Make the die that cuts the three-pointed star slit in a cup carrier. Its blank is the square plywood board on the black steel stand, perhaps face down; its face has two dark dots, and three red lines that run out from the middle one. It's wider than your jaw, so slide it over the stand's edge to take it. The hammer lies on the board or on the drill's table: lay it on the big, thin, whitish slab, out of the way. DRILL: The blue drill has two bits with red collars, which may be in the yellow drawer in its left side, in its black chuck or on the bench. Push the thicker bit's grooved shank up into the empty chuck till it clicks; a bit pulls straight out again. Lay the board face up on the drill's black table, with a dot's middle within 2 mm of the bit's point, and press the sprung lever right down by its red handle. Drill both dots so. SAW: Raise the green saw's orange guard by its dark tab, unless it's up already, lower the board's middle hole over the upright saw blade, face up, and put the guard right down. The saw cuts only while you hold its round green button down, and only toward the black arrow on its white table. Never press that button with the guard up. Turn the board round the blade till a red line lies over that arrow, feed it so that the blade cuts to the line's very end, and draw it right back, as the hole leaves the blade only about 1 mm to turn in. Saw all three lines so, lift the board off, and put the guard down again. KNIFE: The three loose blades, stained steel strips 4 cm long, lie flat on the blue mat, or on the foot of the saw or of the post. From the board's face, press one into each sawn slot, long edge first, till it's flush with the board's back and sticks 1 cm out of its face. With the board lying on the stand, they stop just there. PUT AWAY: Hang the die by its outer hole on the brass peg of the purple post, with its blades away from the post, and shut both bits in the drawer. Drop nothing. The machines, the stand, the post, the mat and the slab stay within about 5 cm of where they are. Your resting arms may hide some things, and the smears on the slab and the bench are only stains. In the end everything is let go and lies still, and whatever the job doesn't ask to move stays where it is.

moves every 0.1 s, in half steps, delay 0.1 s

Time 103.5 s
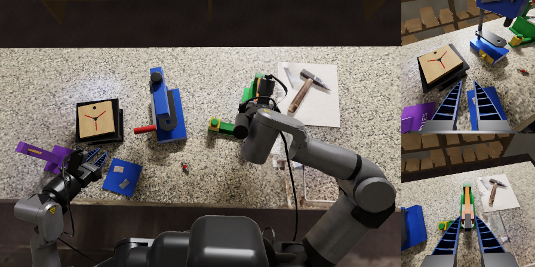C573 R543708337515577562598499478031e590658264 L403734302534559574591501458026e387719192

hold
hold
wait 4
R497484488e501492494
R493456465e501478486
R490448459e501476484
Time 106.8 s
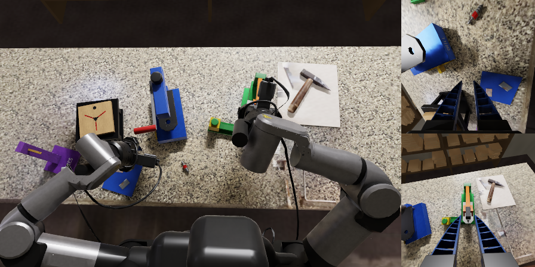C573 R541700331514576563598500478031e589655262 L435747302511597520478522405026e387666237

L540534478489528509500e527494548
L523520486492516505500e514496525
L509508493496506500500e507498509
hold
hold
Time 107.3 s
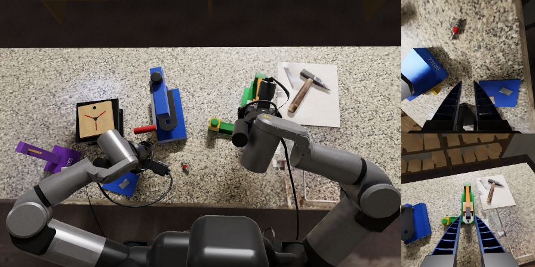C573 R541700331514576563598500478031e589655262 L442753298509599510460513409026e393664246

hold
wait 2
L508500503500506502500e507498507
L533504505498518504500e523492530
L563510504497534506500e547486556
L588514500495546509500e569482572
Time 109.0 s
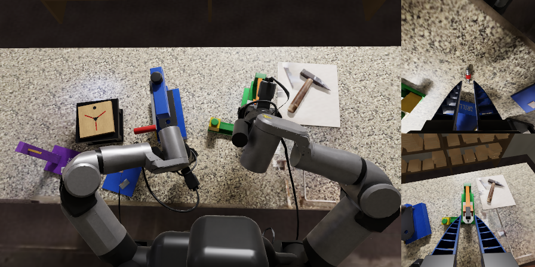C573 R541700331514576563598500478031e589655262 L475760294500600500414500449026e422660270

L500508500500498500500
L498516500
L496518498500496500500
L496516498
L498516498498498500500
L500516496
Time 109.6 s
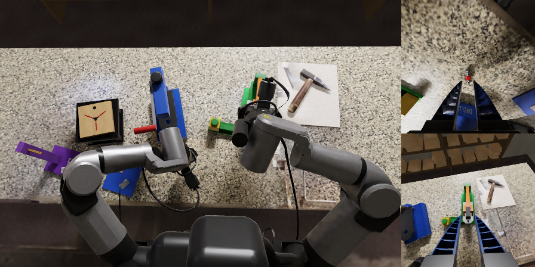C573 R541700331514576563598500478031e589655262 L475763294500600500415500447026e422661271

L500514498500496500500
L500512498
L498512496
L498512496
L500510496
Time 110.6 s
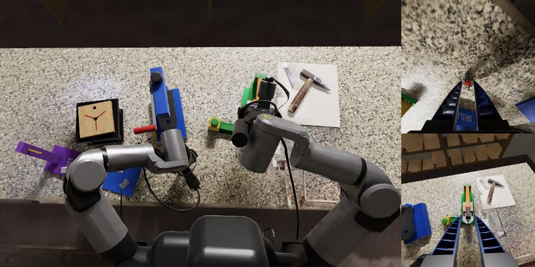C573 R541700331514576563598500478031e589655262 L475768294500600500416500446026e422664272

L500510498
L500512498
L500510498
L500506498
hold
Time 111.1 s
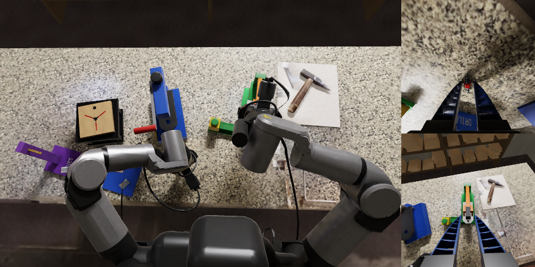C573 R541700331514576563598500478031e589655262 L475770294500600500416500445026e422666273

hold
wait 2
L500502498500500500474
L500502498500500500474
L500502498498500500485
L500502498498500500486
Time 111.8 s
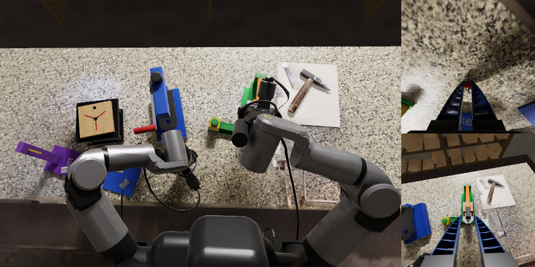C573 R541700331514576563598500478031e589655262 L475770294500600500416500445015e422666273

L500502498500500500486
L500492498
L500480498
L500470498
L502468500
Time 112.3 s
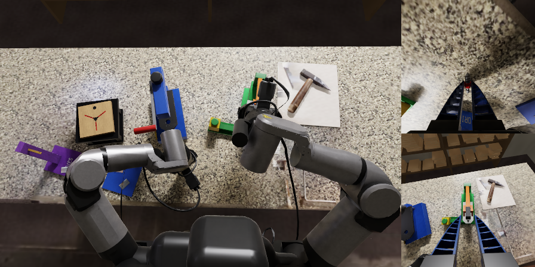C573 R541700331514576563598500478031e589655262 L474767294500600500417500445015e422665272

L502470500
L502470500
L500470502
L500470502
L500480502
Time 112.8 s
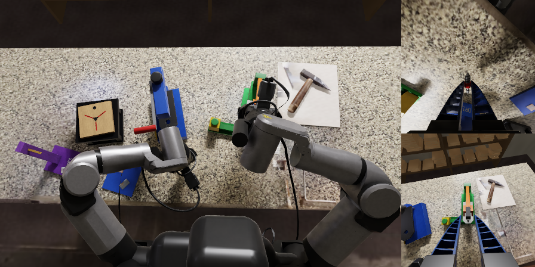C573 R541700331514576563598500478031e589655262 L474760294500600500416500445015e420662270

L502492502
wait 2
L502500502e498500500
L506504503501502494490e492504499
L511510505501504486490e481508494
L515514507502506480490e471512491
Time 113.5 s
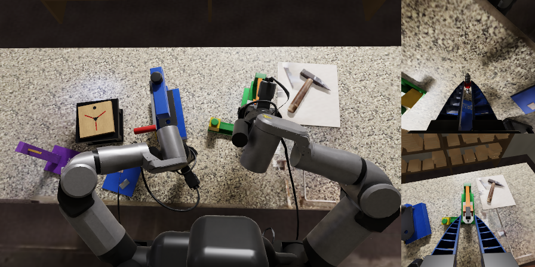C573 R541700331514576563598500478031e589655262 L476759295504600501416504446015e419662269

L519516510504506476490e463518489
L521516514507508469490e457522486
L522514518511508465490e450522479
L518510518515508464490e447524475
L516502521519508462490e447526471
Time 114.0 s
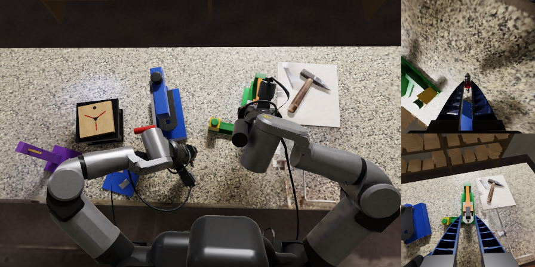C573 R541700331514576563598500478031e589655262 L482762300530595508416531454015e409666265

L514494523521506462490e445526465
L507486528525504464490e446526459
L501478528531502463490e447524453
L490468527535500465490e449520446
L480462524535498469490e453518444
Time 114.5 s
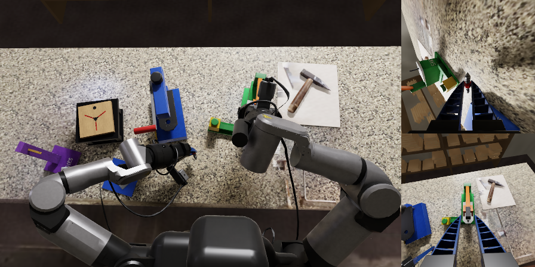C573 R541700331514576563598500478031e589655262 L485757308561574527431567472015e396672255

L472454525537496470490e456516442
L464448521540492474490e462512441
L457444516540490478490e468506441
L453444510539490484490e473504442
L449444509535488485490e477502444
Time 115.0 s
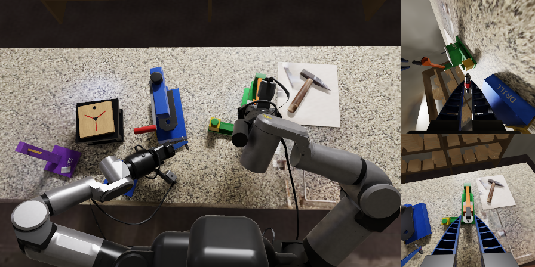C573 R541700331514576563598500478031e589655262 L476742314573540555451587501015e385675240

L450444505535488489490e483500449
L454450500531488491490e488498455
L458456498526488494490e490496461
L463464495522490496490e493496469
L475472494516492497490e496496476
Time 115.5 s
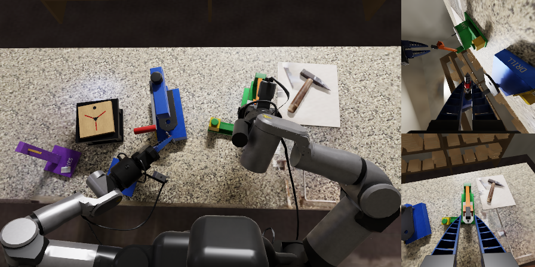C573 R541700331514576563598500478031e589655262 L465729315570519569456588520015e382675229

L486486495508496499490e499498486
L494496497e499498494
L500498498
hold
hold
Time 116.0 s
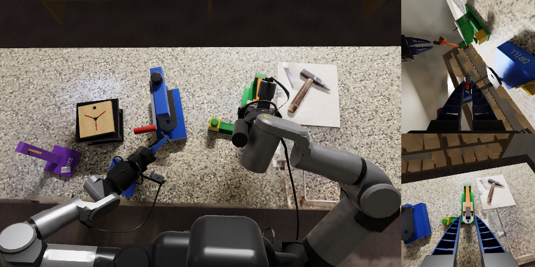C573 R541700331514576563598500478031e589655262 L462727315568515572456587523015e382675228

hold
L497500506506500503490e501502506
L486506525521502514490e502508522
L476514546539504531490e506516540
L471524557552506543490e509522553
L473528559561510549490e514528563
L481532552565514552490e518532567
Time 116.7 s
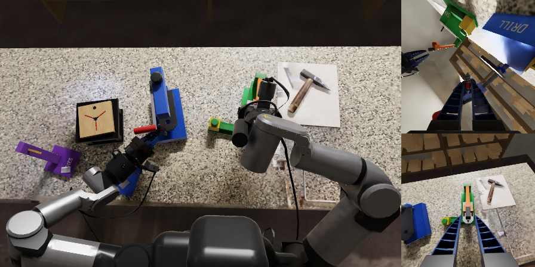C573 R541700331514576563598500478031e589655262 L457729326569506572437555555015e383679236

L492534539565516550490e520534562
L500532526556518543490e521532554
L503528516543514534490e518526541
L503518508528508521490e512516525
L502510502511504507490e505508512
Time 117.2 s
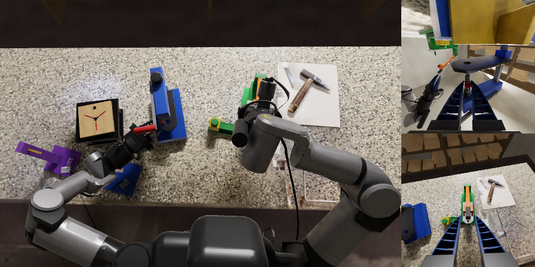C573 R541700331514576563598500478031e589655262 L457735332576500565435503576015e387685248

L500504500
hold
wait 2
L509500505
L517498512498500500490
L520498516
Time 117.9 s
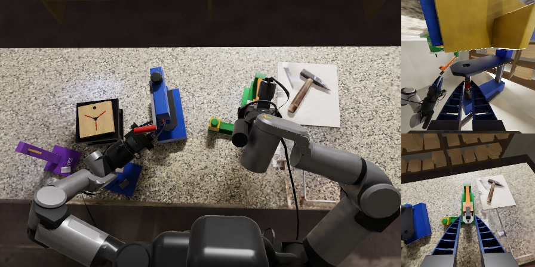C573 R541700331514576563598500478031e589655262 L458736333577500564436500577015e388686250

L519496514
L513496509
L507494505500500498490
L504496504
L502494504
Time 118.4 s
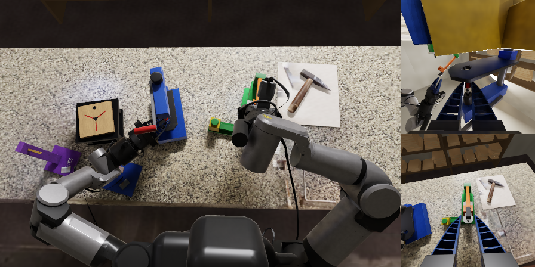C573 R541700331514576563598500478031e589655262 L461736335577500564436501577015e389686252

L502494504
L502490504
L500486502
L500484500
L502484500
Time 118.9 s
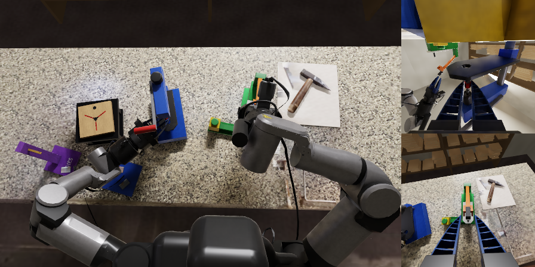C573 R541700331514576563598500478031e589655262 L461734336577500564436502577015e389686251

L502484502
L502482502
L500482502
L500480504
L501478506
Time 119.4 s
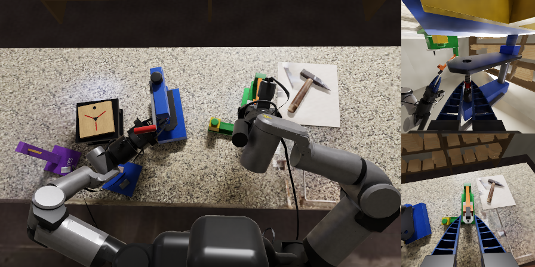C573 R541700331514576563598500478031e589655262 L461731335577501564436502577015e388684250

L499478506
L498480504
L496482502
L498484502
L500484502
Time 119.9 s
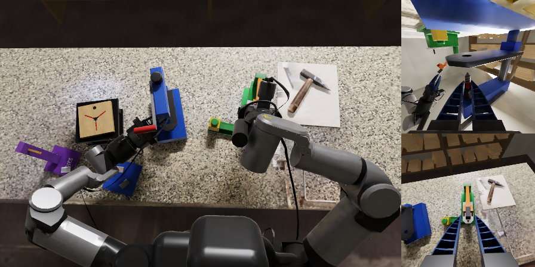C573 R541700331514576563598500478031e589655262 L461729335577501564436502577015e388683249

L502484504
L503484506
L501484506
L501484508
L501484508
L499484506
L499484506
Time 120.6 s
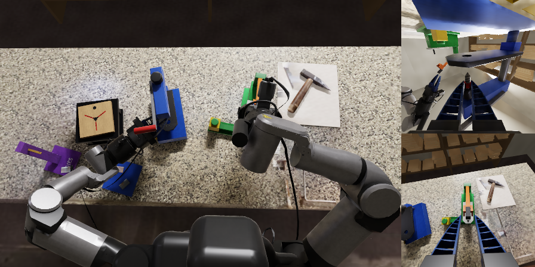C573 R541700331514576563598500478031e589655262 L461729335577502564436502577015e388683249

L499484506
L499484506
L499484506
L501484506
L501486506
L499486506
L499486506
L501486506
L501486506
L499486506
L500488504
L500492504
L500496504
L500496502
L498500502
L500504502
L500508502
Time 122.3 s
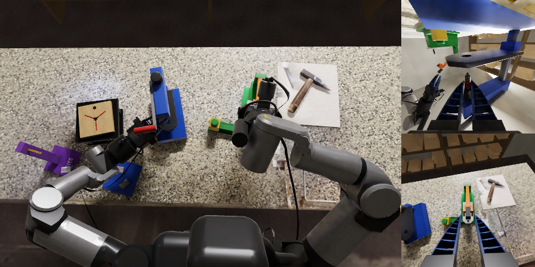C573 R541700331514576563598500478031e589655262 L461729336577500564436501577015e388683249

L498510502
L498508502
L498508502
L498508502
L498508502
L498508502
L498508502
L498508502
L498508502
L498508502
L498508502
L498508502
L498508502
L498508502
L498504502498498502514
L498498502498498502513
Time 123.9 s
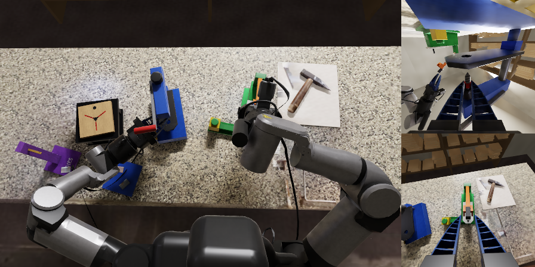C573 R541700331514576563598500478031e589655262 L461729336577499564436501577017e388683250

L500498502498500502510
L504498498
L504498498
L504498498
L504498498
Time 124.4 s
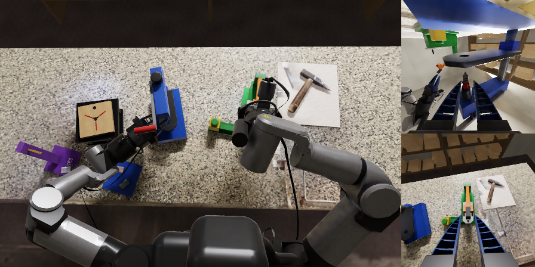C573 R541700331514576563598500478031e589655262 L461729336577501564436501577027e388683249

L504498498
L504498498
L502498498
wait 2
L487500487e493498489
L461500465e483492467
L450508462e483490463
L468520477e490496479
L491516491
L498514496
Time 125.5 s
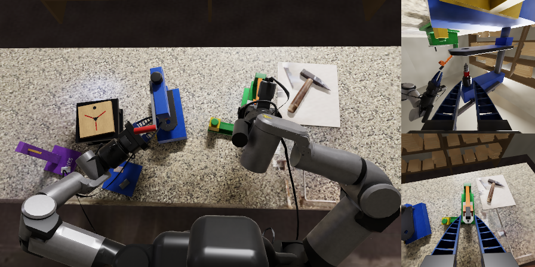C573 R541700331514576563598500478031e589655262 L455727331577499564436500577027e386681244

L498514496
L498514496
L498514498
L498514498
L498516498
L498516498
L498516498
L496514498
L496514498
L496512498
L498512498
L498512498
L496512498
L496512498
L498510498
L498510498
L498510498
L498510498
L498510498
L498508498
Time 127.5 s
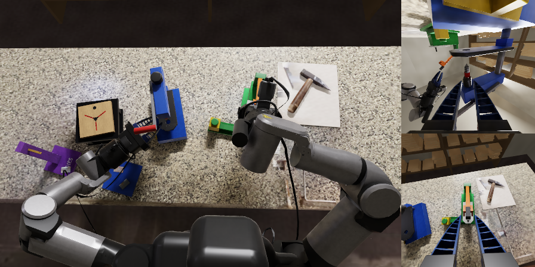C573 R541700331514576563598500478031e589655262 L455728331577500564436501577027e386681244

L498506498
hold
hold
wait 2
L497500506498498498500e500500500
L488502523492492497500e500500502
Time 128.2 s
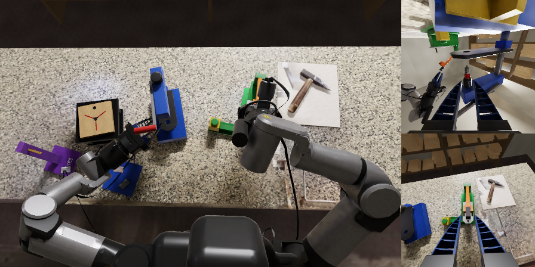C573 R541700331514576563598500478031e589655262 L454729330577500564436502577027e386681244

L474502547484484496500e502498502
L462502566477476492500e502496504
L449498579473470486500e503496506
L440498586466466481500e505496506
L432496589462462475500e505494506
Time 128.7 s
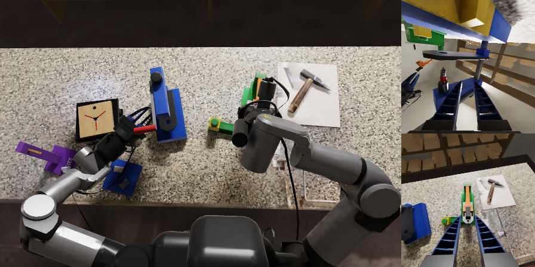C573 R541700331514576563598500478031e589655262 L444731345563510577423522560027e386681244

L428492585459458468500e505492506
L427492575456456460500e505492506
L434492564454456454500e505492506
L443492552453458448500e505492508
L455490536455460444500e505492508
